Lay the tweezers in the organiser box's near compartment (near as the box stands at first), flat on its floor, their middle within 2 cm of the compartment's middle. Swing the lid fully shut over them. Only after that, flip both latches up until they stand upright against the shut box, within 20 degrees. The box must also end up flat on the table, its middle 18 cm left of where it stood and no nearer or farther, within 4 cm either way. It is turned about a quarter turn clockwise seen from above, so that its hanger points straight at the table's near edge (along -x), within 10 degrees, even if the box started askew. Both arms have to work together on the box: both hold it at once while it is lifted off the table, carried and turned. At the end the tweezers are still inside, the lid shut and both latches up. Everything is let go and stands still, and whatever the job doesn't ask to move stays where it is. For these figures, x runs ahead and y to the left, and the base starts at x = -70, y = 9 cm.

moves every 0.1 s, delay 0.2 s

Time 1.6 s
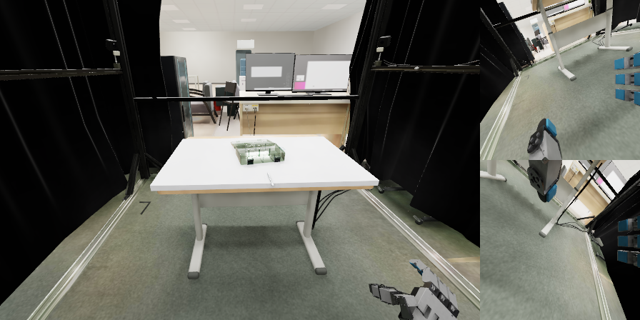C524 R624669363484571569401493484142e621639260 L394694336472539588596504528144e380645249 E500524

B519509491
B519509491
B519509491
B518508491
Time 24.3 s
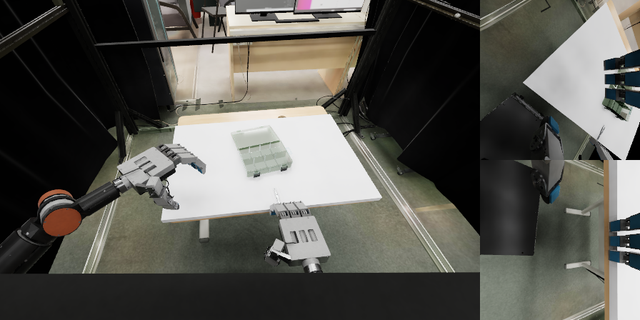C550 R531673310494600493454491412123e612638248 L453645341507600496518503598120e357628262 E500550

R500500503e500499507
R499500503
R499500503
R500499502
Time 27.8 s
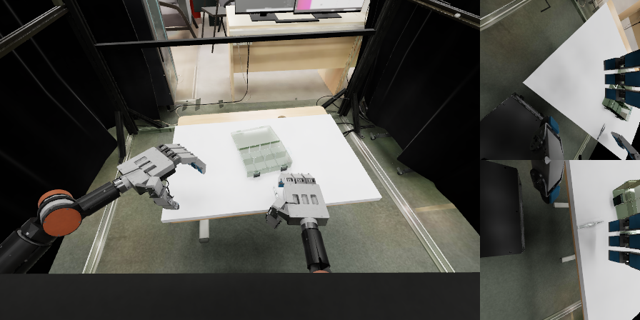C550 R536661332495600494442492419123e606634263 L453645341507600496518503598120e357628262 E500550

R501499503500501500500
R500499503
R500498502e500497508
R500498502e501497508
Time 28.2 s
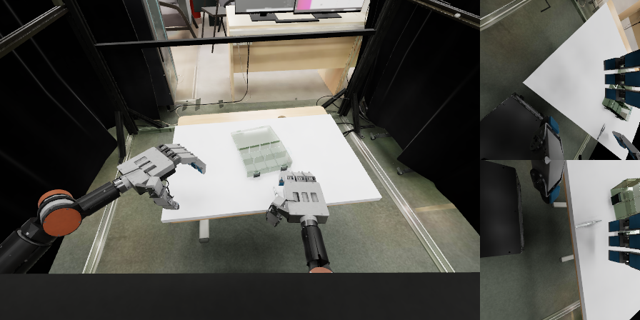C550 R536661334495600494441492420123e605633265 L453645341507600496518503598120e357628262 E500550

R500499503
R501499502500501500500
R501499502
R500499502
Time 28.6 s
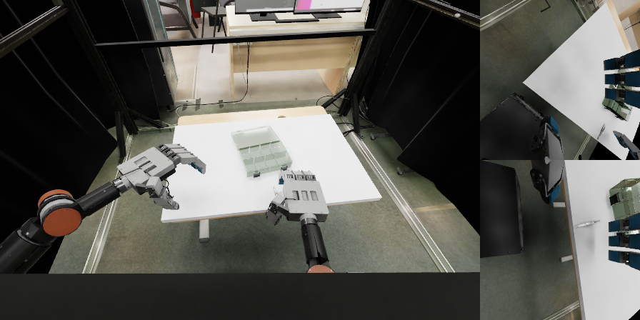C550 R536661335495600494440492420123e605633266 L453645341507600496518503598120e357628262 E500550

R500499503
R500499503
R500499502e500496508
R500499502500501500500e500496509
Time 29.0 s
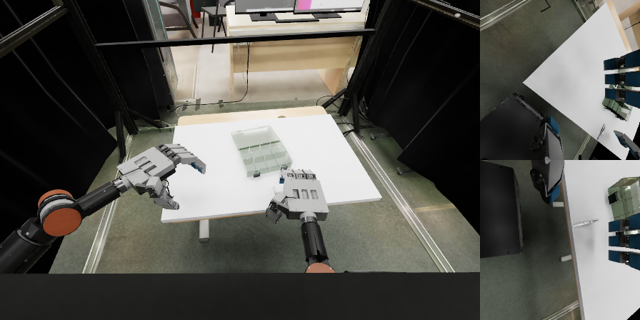C550 R536661336495600494440492420123e605632267 L453645341507600496518503598120e357628262 E500550

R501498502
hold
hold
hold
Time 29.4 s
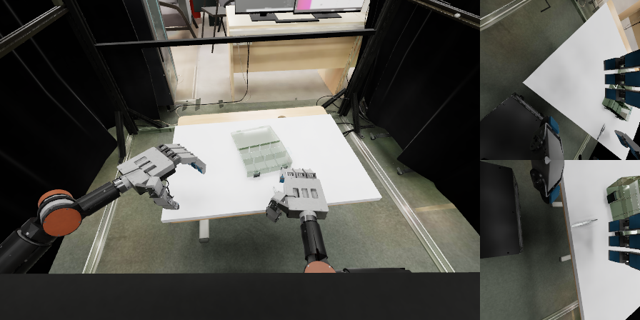C550 R536660336494600494440492421123e605631269 L453645341507600496518503598120e357628262 E500550

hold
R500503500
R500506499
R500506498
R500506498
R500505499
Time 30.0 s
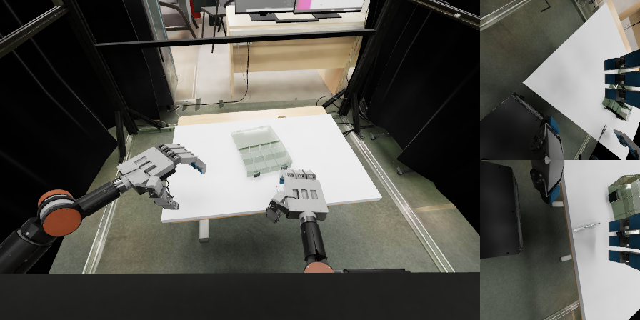C550 R536662336494600494439492421123e605632269 L453645341507600496518503598120e357628262 E500550

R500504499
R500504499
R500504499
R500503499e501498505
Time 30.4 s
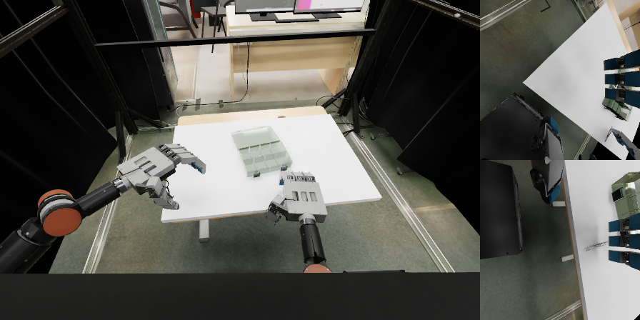C550 R536664335494600494439492421123e606632268 L453645341507600496518503598120e357628262 E500550

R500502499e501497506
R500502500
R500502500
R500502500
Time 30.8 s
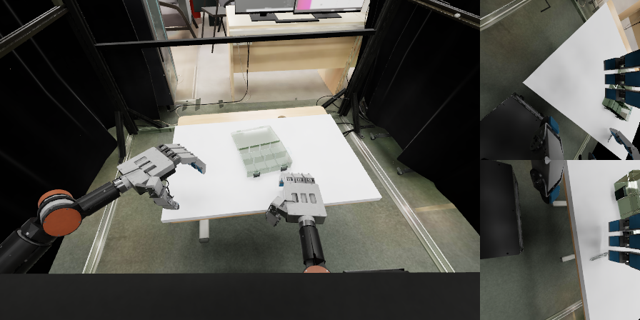C550 R536666335494600494439492421123e606631269 L453645341507600496518503598120e357628262 E500550

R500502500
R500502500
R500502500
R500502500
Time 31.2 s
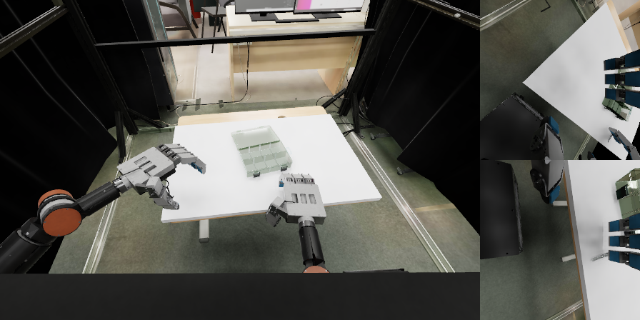C550 R536666335494600494439492421123e606632269 L453645341507600496518503598120e357628262 E500550

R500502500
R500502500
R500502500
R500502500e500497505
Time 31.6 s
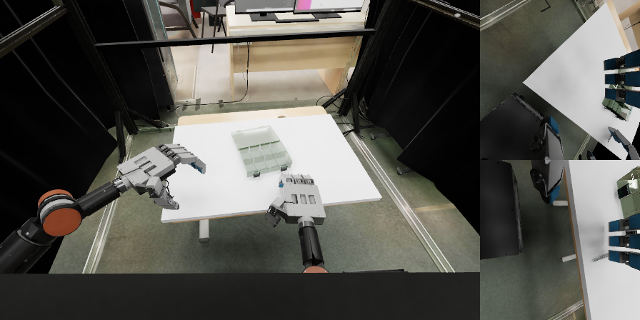C550 R537668335494600494439492421123e606631270 L453645341507600496518503598120e357628262 E500550

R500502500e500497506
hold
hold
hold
